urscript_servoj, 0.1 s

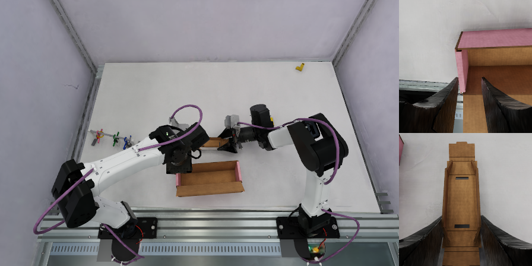R joints 23 112 47 29 -62 -36, 313 -21 32, 0 96 -29, 100 1 4, 45. L joints -53 82 64 -63 -17 -53, 169 120 113, 32 5 -95, 3 -100 -4, 29. Camera -167 21 946, 50 4 -87, 0 -100 -4
servoj([0.4018, 1.9614, 0.8204, 0.5047, -1.0848, -0.6242]) # right
rq_move(122) # right
servoj([-0.9247, 1.4253, 1.1152, -1.1063, -0.2984, -0.9194]) # left
rq_move(169) # left

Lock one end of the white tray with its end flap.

servoj([0.4015, 1.9863, 0.7954, 0.5050, -1.0742, -0.6245]) # right
rq_move(153) # right
rq_move(166) # left
